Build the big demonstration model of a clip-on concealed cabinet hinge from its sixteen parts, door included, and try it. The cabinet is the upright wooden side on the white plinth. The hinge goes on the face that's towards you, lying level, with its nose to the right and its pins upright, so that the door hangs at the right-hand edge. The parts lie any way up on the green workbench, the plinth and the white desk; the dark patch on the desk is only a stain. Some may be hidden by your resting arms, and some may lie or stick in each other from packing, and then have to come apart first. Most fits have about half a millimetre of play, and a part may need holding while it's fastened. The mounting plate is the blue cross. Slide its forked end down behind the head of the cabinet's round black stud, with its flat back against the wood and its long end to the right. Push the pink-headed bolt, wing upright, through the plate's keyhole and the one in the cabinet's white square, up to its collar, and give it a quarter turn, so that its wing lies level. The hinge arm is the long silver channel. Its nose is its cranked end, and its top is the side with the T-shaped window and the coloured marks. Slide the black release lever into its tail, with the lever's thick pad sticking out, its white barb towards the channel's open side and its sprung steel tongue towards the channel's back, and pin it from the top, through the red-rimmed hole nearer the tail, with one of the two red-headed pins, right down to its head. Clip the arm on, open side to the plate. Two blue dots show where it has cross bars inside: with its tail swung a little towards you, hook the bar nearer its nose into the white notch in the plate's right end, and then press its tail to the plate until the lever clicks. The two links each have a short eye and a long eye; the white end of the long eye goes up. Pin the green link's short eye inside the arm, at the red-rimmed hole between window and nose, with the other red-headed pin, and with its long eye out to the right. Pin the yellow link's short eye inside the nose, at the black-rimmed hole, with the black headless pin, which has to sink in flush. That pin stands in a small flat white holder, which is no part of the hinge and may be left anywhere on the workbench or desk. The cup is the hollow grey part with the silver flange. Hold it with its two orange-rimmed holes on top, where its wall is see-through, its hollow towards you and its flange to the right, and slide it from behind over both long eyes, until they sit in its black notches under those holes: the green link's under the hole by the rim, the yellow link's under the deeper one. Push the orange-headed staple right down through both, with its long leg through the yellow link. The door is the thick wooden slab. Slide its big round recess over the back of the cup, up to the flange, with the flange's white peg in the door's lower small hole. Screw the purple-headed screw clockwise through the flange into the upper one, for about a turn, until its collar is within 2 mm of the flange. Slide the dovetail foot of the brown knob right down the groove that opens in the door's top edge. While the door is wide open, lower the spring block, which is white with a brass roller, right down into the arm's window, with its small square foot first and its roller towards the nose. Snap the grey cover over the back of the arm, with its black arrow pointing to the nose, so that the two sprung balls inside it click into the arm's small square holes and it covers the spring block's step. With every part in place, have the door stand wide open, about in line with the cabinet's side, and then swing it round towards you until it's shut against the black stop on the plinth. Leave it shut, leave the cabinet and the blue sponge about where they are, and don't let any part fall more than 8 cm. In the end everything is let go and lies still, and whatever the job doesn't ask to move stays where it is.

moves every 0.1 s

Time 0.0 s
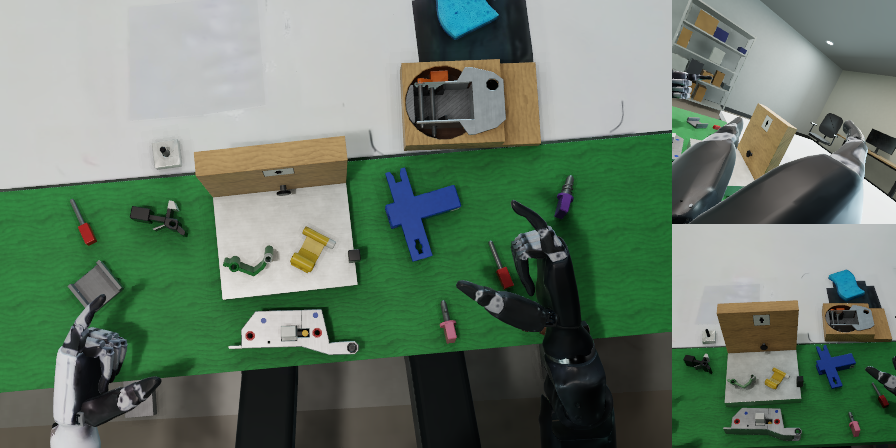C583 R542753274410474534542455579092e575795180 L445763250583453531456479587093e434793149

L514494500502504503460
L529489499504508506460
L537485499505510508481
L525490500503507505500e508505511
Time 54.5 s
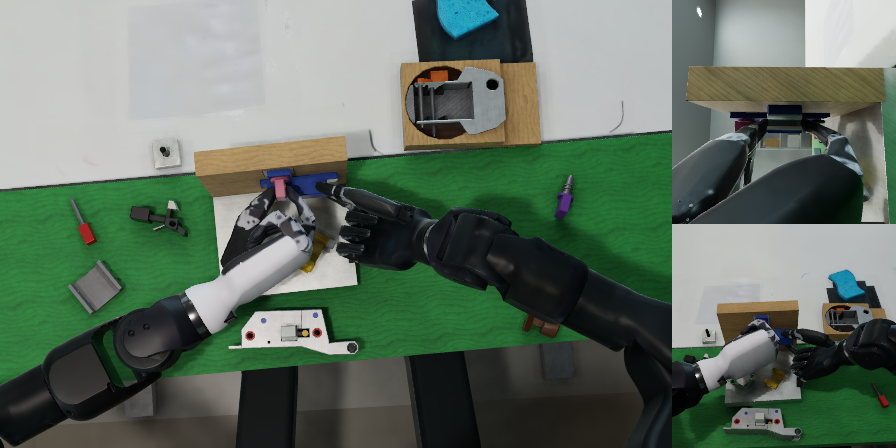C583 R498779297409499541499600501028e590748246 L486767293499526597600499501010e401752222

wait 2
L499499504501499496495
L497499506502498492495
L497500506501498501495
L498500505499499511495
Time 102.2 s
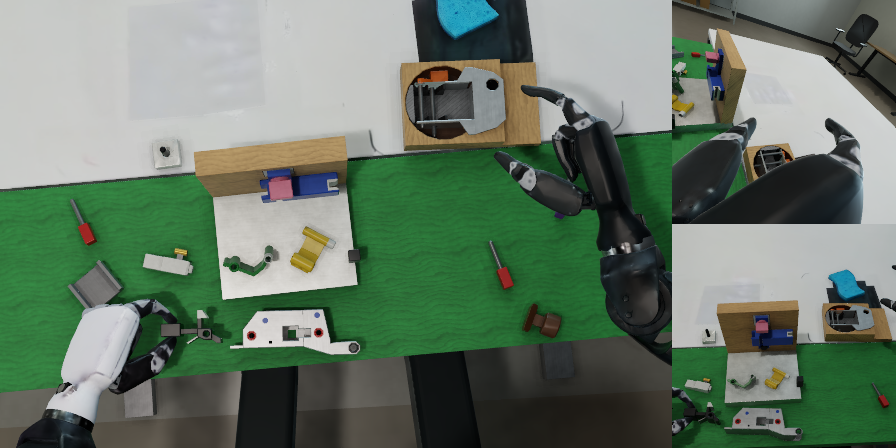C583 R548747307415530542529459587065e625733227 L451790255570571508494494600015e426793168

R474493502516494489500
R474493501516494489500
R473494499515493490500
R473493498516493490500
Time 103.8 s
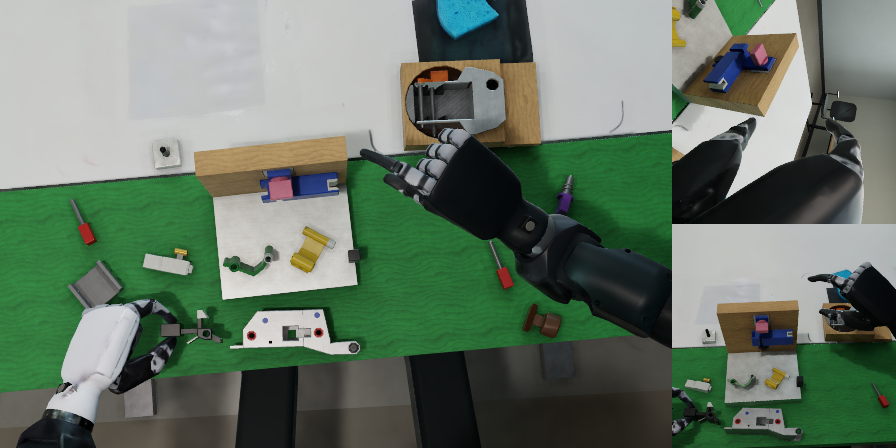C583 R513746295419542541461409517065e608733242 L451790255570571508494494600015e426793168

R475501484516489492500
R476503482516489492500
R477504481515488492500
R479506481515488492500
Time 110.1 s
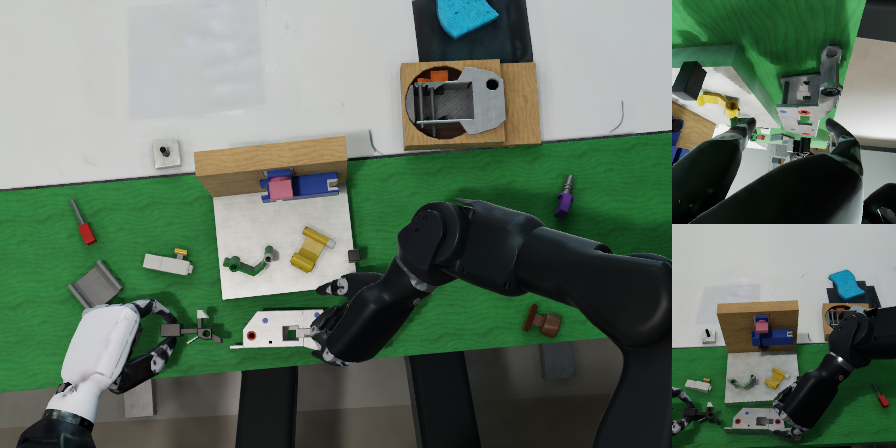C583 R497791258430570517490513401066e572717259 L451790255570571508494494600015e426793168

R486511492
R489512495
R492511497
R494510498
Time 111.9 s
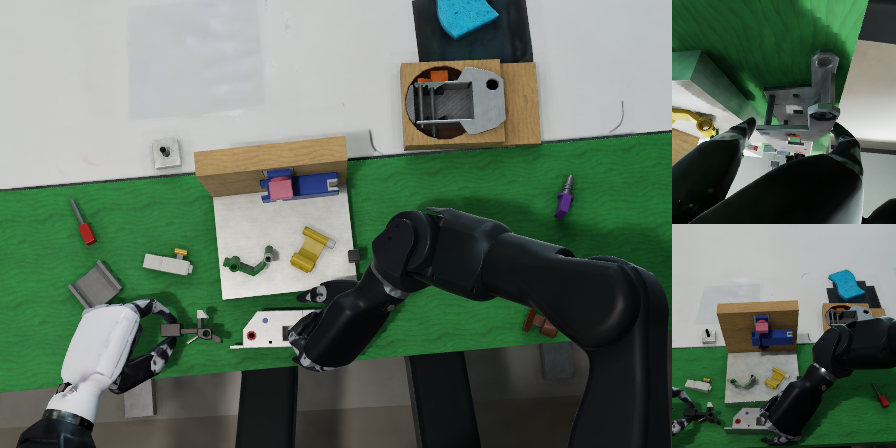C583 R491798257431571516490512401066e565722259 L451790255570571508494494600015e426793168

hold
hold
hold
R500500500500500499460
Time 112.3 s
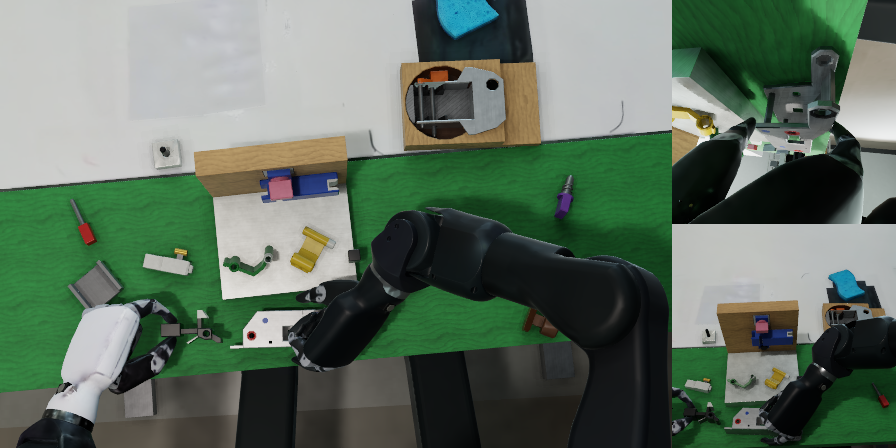C583 R491797257431571516490512401058e564722259 L451790255570571508494494600015e426793168

R500500500500500499460
R499499500500500500460
R499499500500500500461
R500500500500500500460
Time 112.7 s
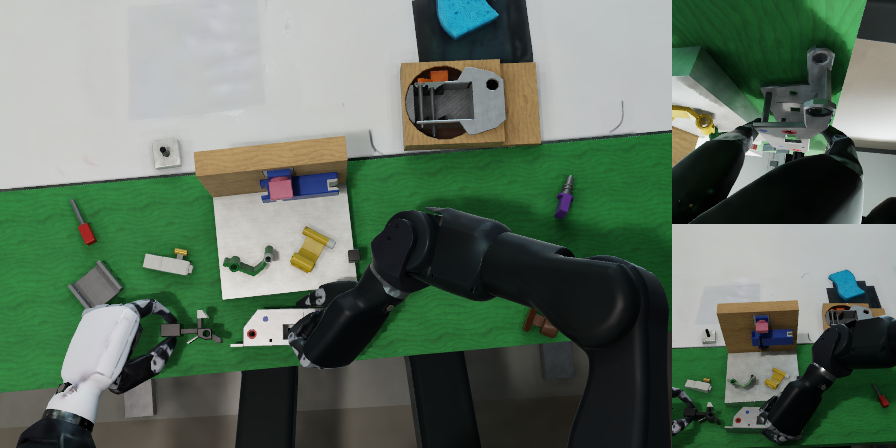C583 R491797257431571516490512401045e564722259 L451790255570571508494494600015e426793168

R499500500500500500460
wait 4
L500506501
L500512502500499499490
L500511501
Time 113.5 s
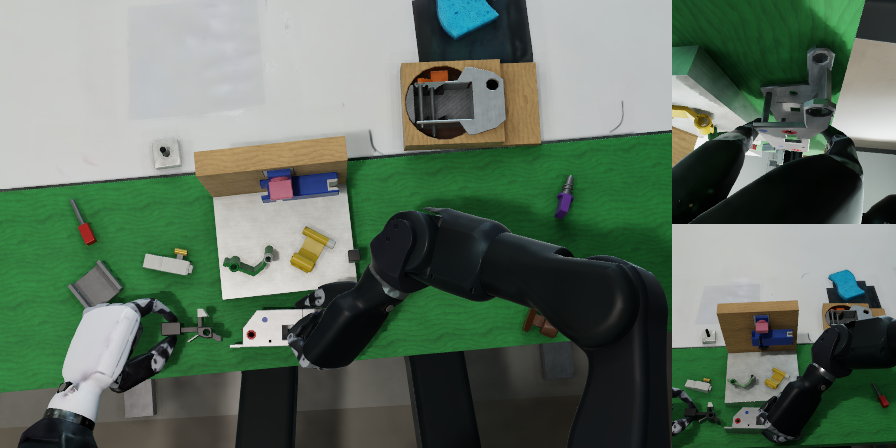C583 R491797256431571515490512401045e564722259 L451792255570571509494493600015e427794167

L501512499e515505498
L501511500e515505499
L502511500
L500509500
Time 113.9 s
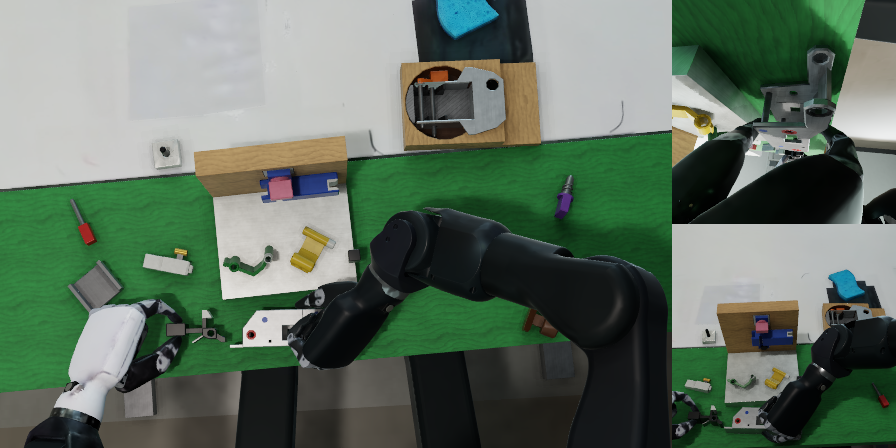C583 R491797256431571515490512401045e564722259 L452795255571570508494494600015e431795166

L502506500
L505504500
L508503500
L508503499e513504501
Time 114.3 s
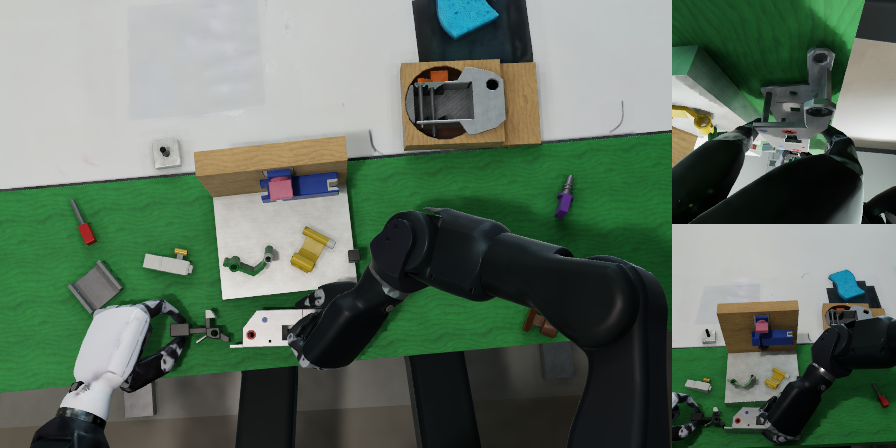C583 R491797256431571515490512401045e564722259 L453797255570571509494494600015e433796166

L505501500e510503502
L503501500
hold
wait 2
L502500500
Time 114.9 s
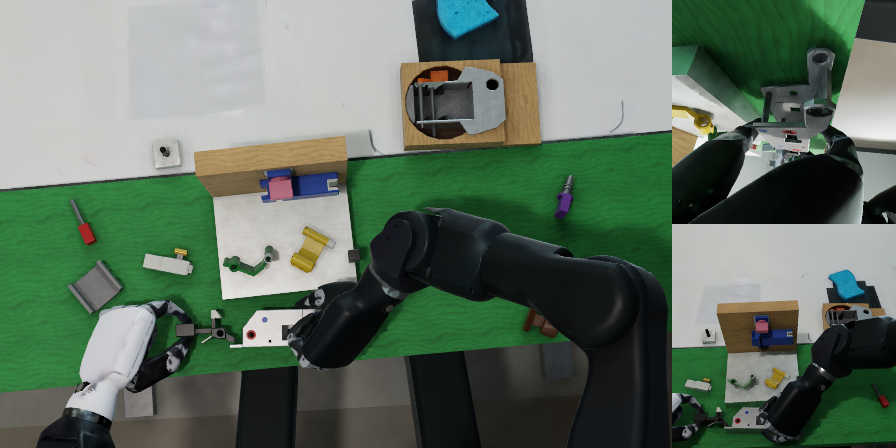C583 R491797256431571515490512401045e564722259 L455797255571570509494494600015e436797166

L504499499
L505499499
L503500499
L502500499
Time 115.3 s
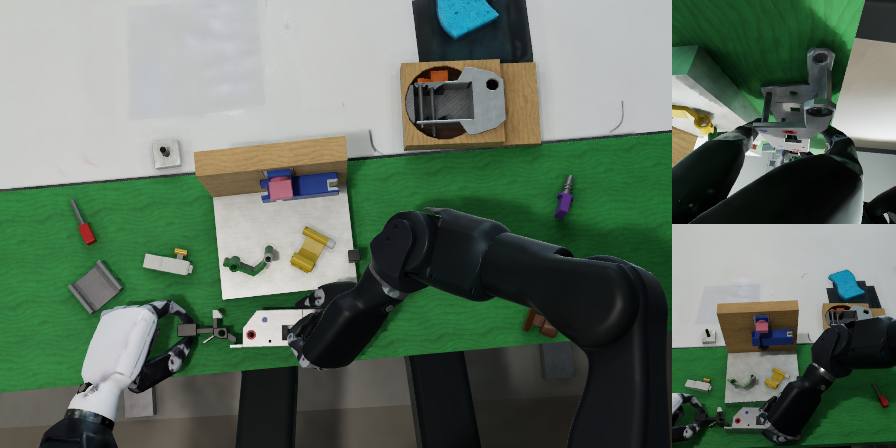C583 R491797256431571515490512401045e564722259 L455797255570570509493494600015e437797166

L501500500
hold
L504500500
L507501499
L507500499
L508500500
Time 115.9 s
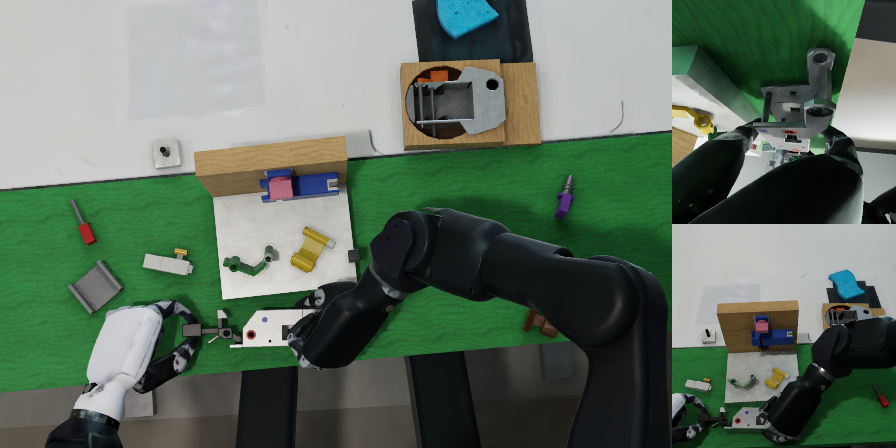C583 R491797256431571515490512401045e564722259 L457797255570571509493494600015e438797166

L508500500
L508499499
L508499499
L508500500e512503504
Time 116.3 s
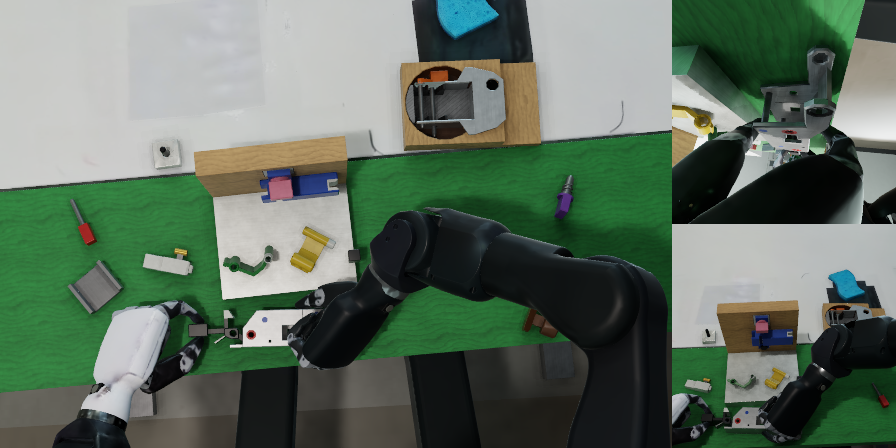C583 R491797256431571515490512401045e564722259 L459797255570571509493494600015e440798166

L508500500e512503504
L509499500
L509499500
L508499500
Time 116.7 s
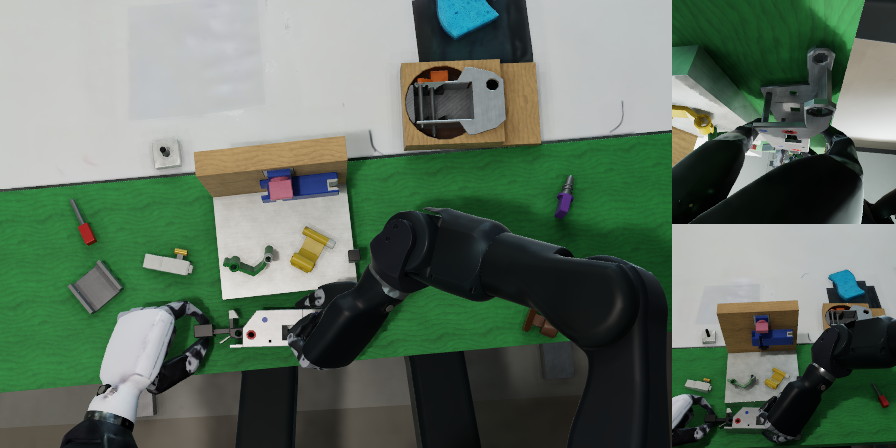C583 R491797256431571515490512401045e564722259 L460797255570571510492494599015e443798166

L500500500500500500490
L500500500
hold
hold
L502500500
L503500500
L503500500
L502500500
L502500500
L502500500
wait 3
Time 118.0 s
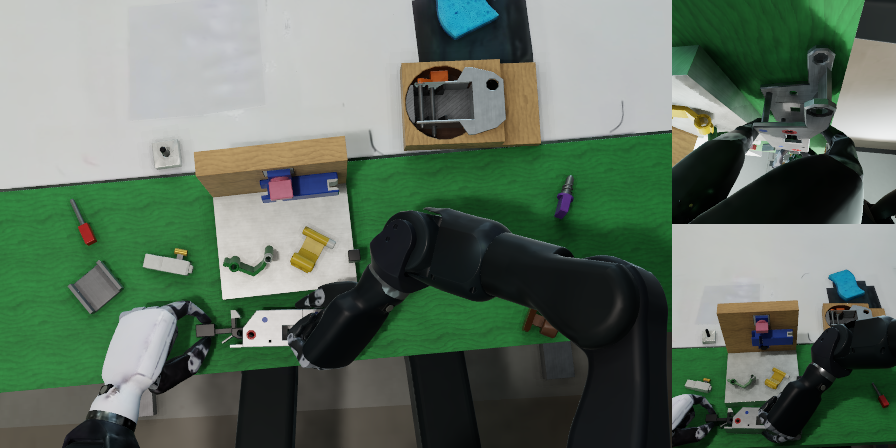C583 R491797256431571515490512401045e564722259 L461797255570571510492494599015e444798167

L501501500
hold
L500502500
hold
L500502500e508501500
L501503500e509501500
L500503500
L499504500
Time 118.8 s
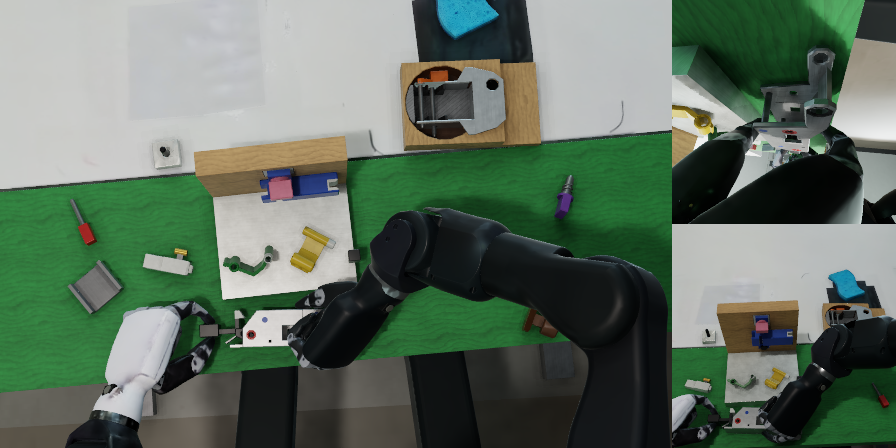C583 R491797256431571515490512401045e564722259 L462797255570571510493493600015e445799167

L498504500
L498503500
L498503500
L498503500
L498503500
L498503500
L499503500
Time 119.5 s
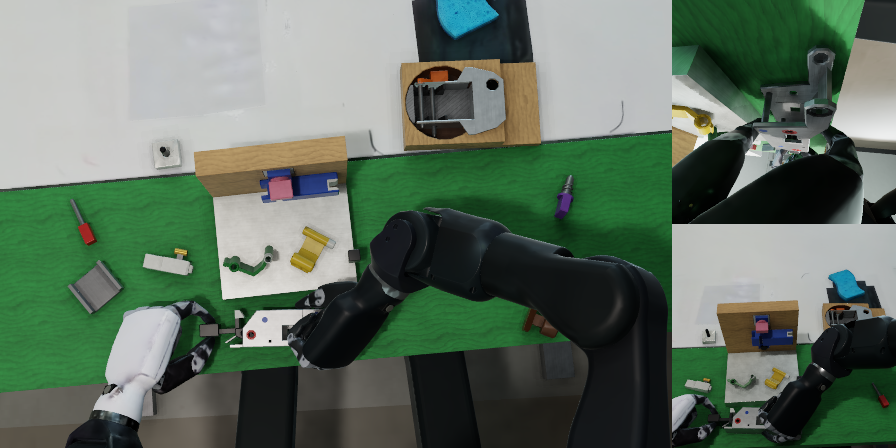C583 R491797256431571515490512401045e564722259 L462797255570571510493493599015e446799167

L500500500
hold
hold
hold
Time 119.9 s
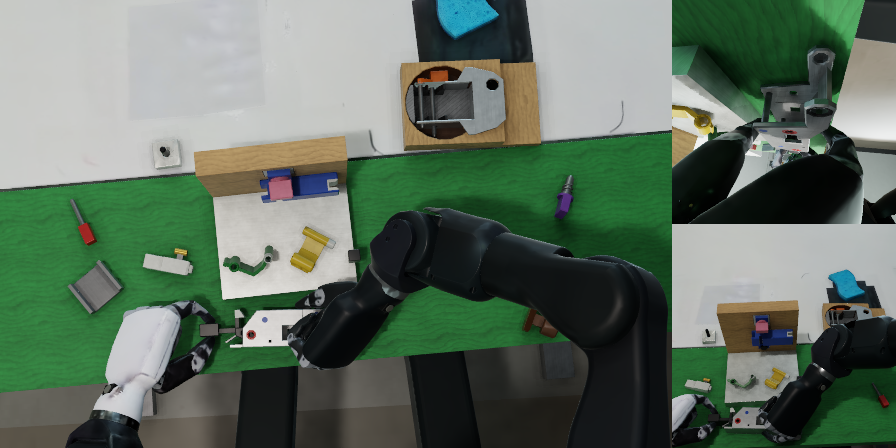C583 R491797256431571515490512401045e564722259 L462797255570571510493493599015e446799167

hold
L500499500
hold
hold
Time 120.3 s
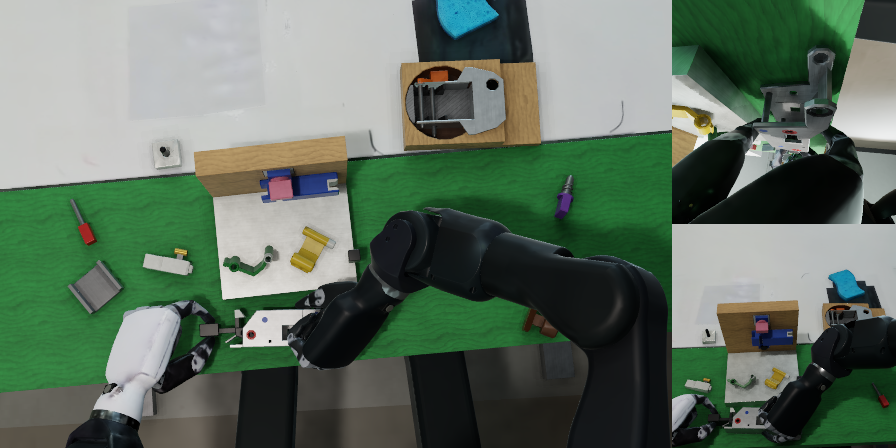C583 R491797256431571515490512401045e564722259 L462797255570571510492494600015e446799167

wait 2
L502499500501501500490
L504499500
L506499500500501499490
L507499499
L506500499
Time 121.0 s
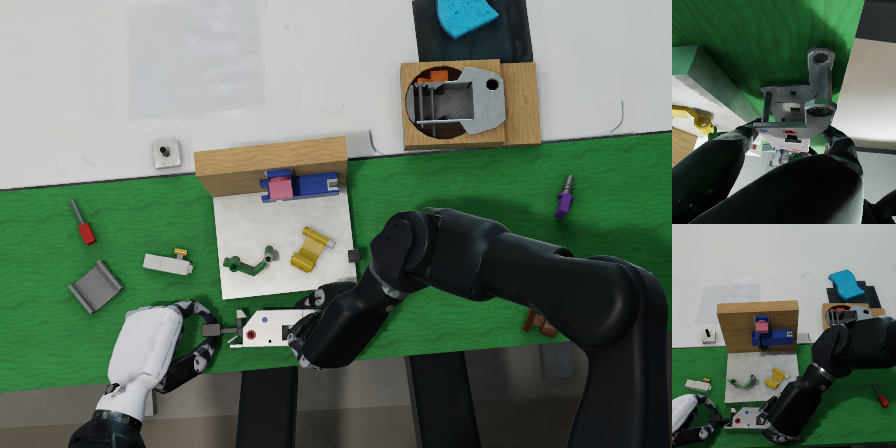C583 R491797256431571515490512401045e564722259 L463797255570571510492494600015e446799167

L505500500
L503499500
L502499500
L502499500
L502499500
L502500499
L502500499
L502499500
L502499500
L502499500
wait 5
L501499500500503500490
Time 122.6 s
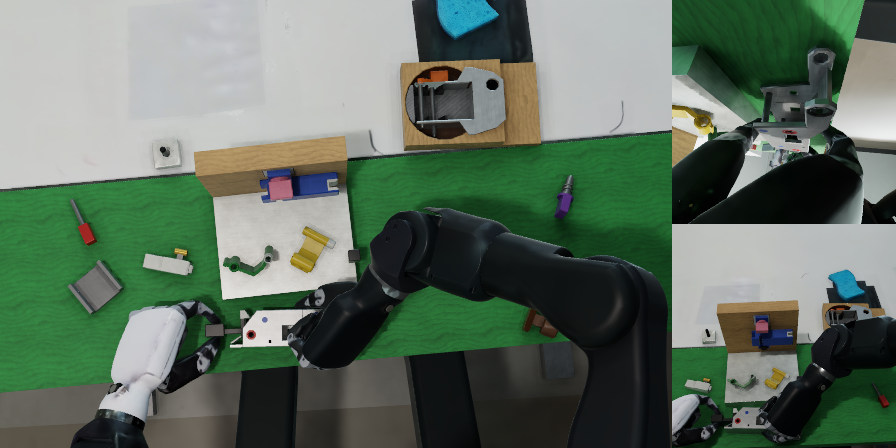C583 R491797256431571515490512401045e564722259 L464797255571570509493494600015e447799167

L502498499500506500490
L501500500500505500490
L499502501
L500501501
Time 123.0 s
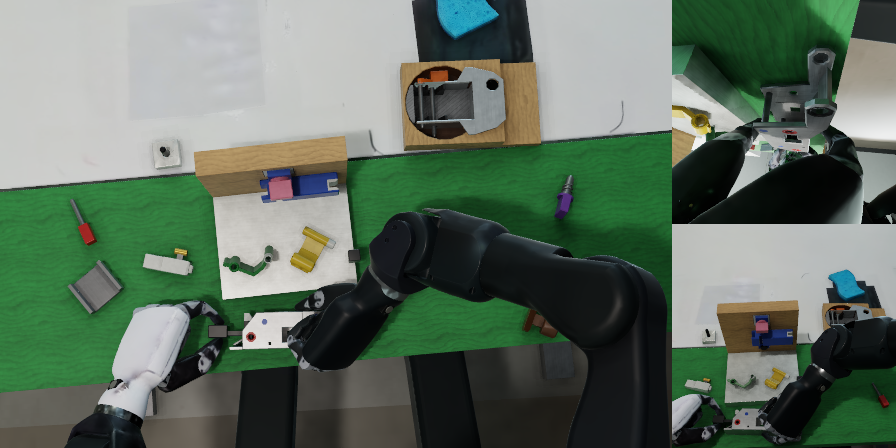C583 R491797256431571515491511401045e564722259 L465797255571570505498494600015e445799168

L499498501
L499499501
L499501500
L499500500
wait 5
L498499499501494500490
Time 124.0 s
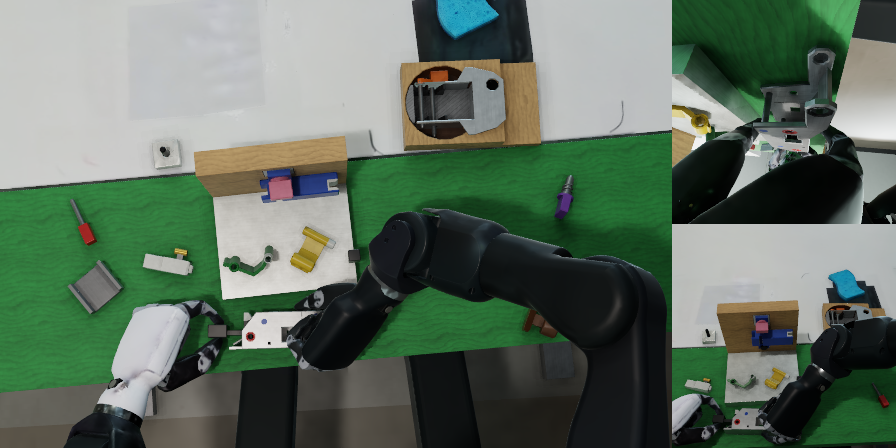C583 R491797256431571515491512401045e564722259 L464797255571570506498494600015e445799168

L497498497501488500490
L499501497500491500490
L501503497500497499490
L501501499
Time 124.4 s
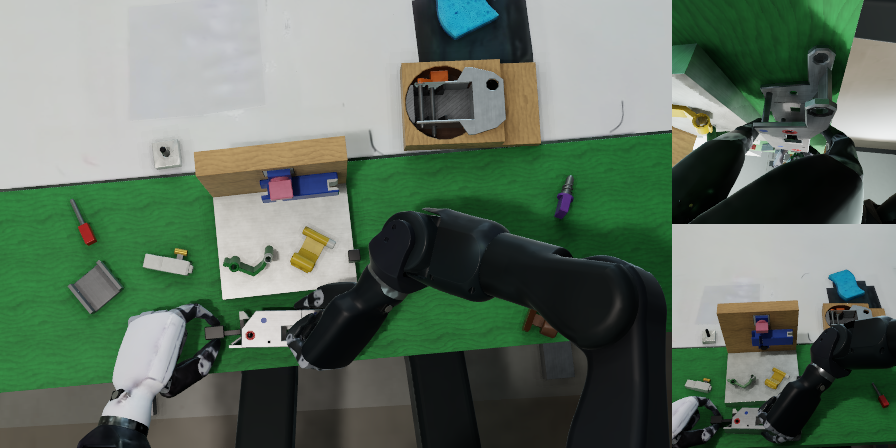C583 R490797256431571515490512401045e564722259 L464797254570570512489494599015e450799166

L500499499e507501502
L500500499e508501502
hold
hold
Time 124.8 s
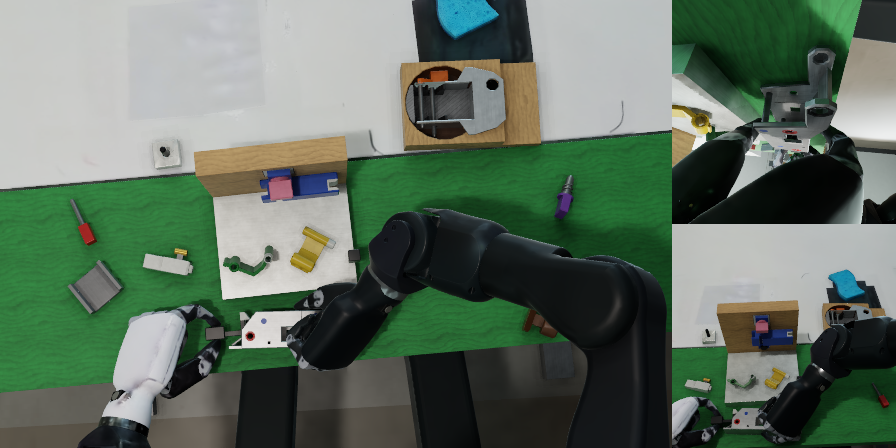C583 R490797256431571515490512401045e564722259 L464797254570570512489494599015e451799166

hold
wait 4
L499499501500504500490
L499498501500508500490
L499500502500507500490
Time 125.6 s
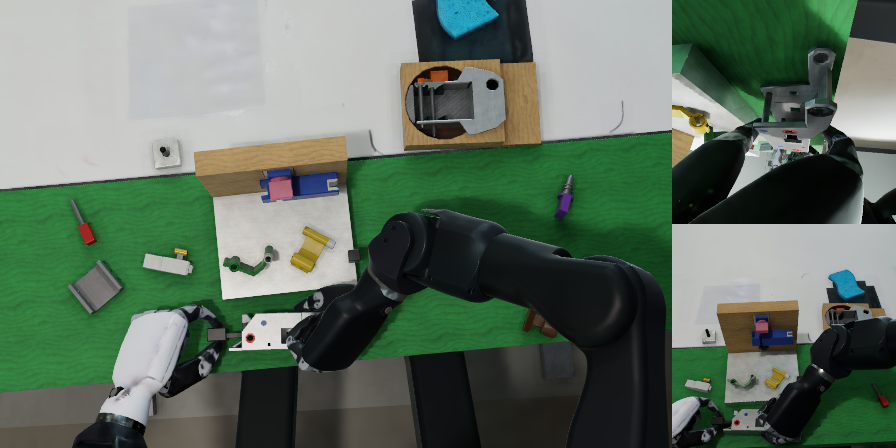C583 R490797255431571514491511401045e564722259 L464797254571570508495494600015e449799167

L498502502
L499500501
L499499501
L499499501e492499499
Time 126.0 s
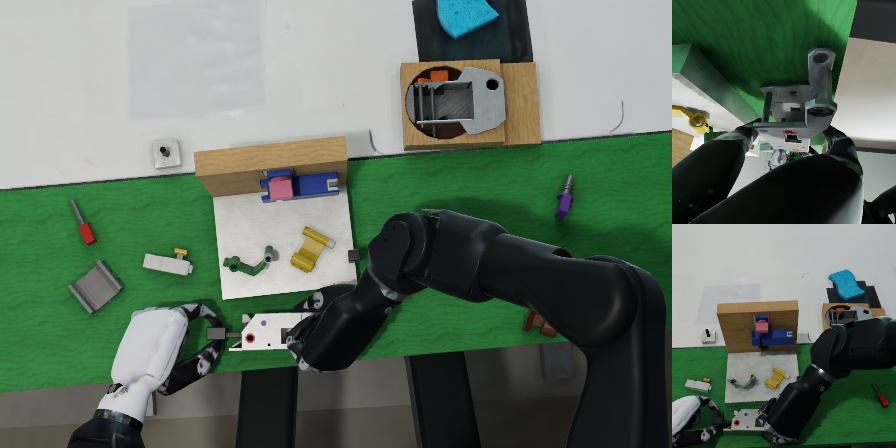C583 R490797255431571514491511401045e564722259 L464797254571570507497494600015e447799167

L499501501e492499498
L499500501
hold
hold
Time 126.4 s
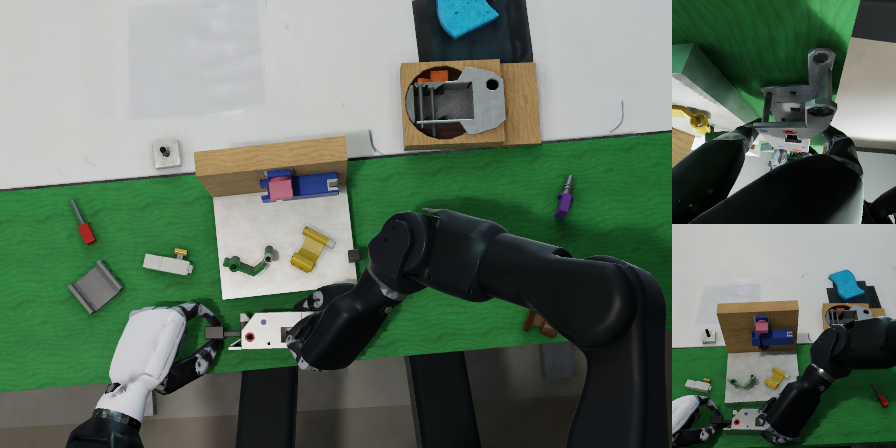C583 R490797256431571515491512401045e564722259 L464797254571570507496494600015e445799167

hold
hold
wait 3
L500500500500499500521
L500500500500499500521
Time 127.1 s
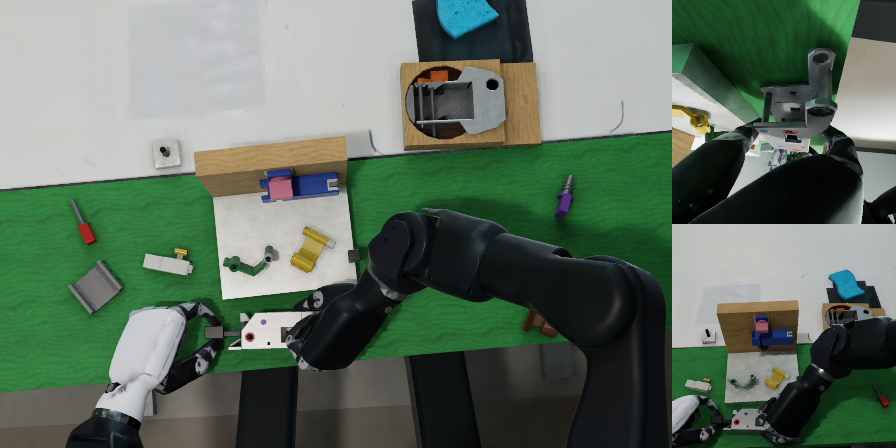C583 R490797256431571515491512401045e564722259 L464797254571570507496494600019e445799167

L500499500500500500513
hold
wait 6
L500497500
L500494499
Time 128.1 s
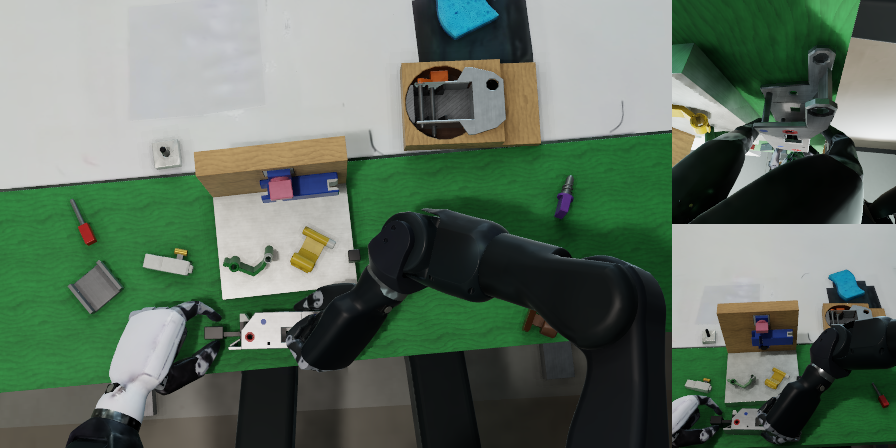C583 R490797256431571515491512401045e564722259 L464797254571570507496495600024e445799167

L501493498
L500492499
L499492499
L499493499
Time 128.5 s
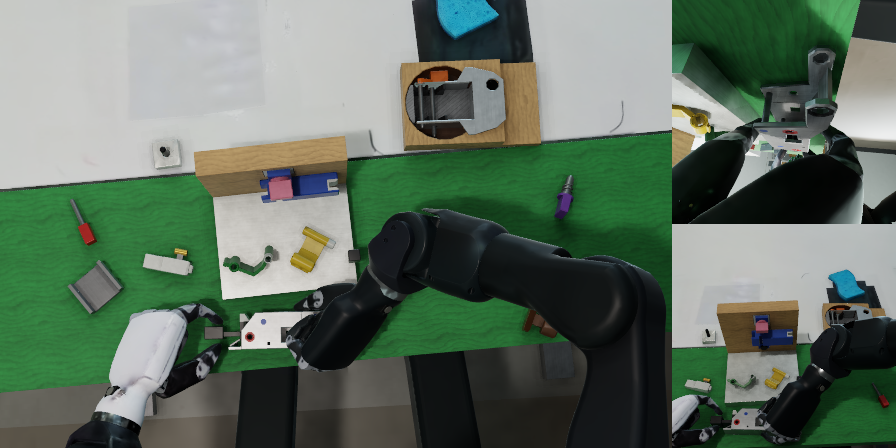C583 R490797256431571515491512401045e564722259 L464795253572570506497495600024e445799168

L499493499
L499492499
L499492499
L498495500
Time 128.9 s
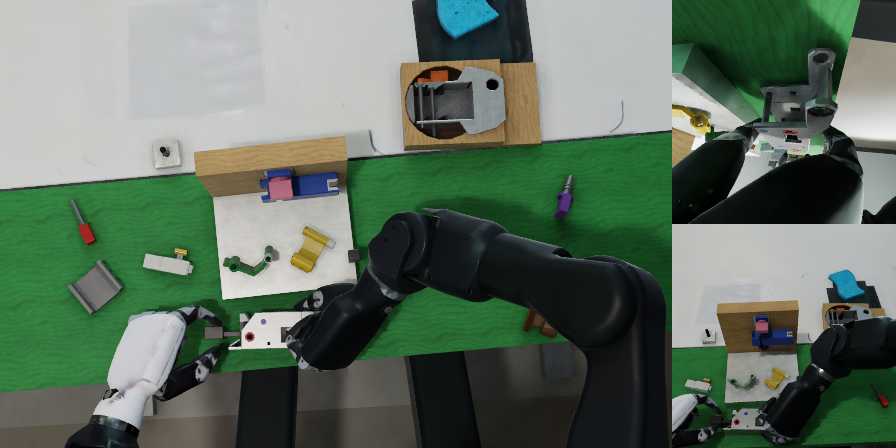C583 R490797256431571515491512401045e564722259 L464792253572570506497494600024e444798169

L498498501
hold
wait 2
L497495499502500505500
L495490498503500509500
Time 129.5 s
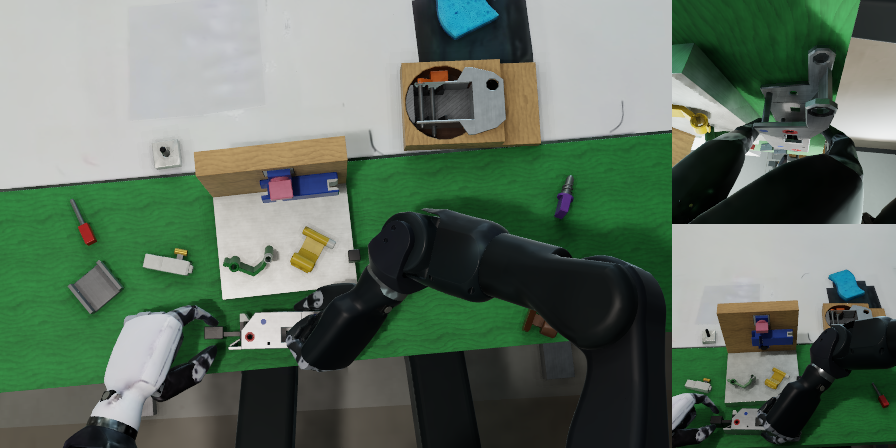C583 R490797256431571515491512401045e564722259 L463791252568573508496493600024e443798169

L492489501506499513500
L489491504508499517500
L488492505509500518500
L487490507510500518500
